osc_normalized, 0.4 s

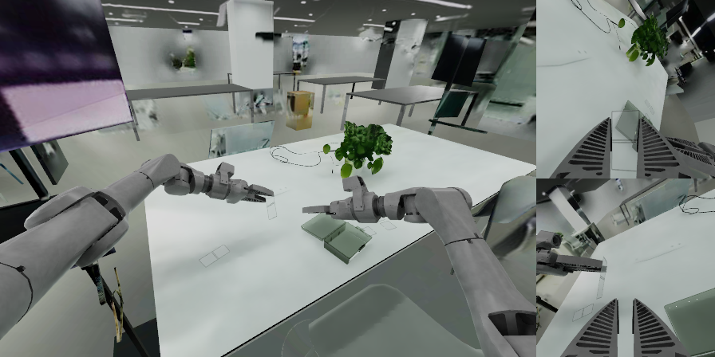R 657 -125 183, 56 67 -50, 49 -74 -45, 24. L 735 25 190, 40 -78 -48, -33 -61 72, 44. Base. Camera 45 24 671, 87 -1 -50, -1 -100 0

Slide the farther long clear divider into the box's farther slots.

[0.000, 0.000, 0.000, 0.000, 0.000, 0.000, 0.60, 0.026, 0.043, -0.003, -0.032, 0.026, 0.043, 0.29, 0.000, 0.000, 0.000]
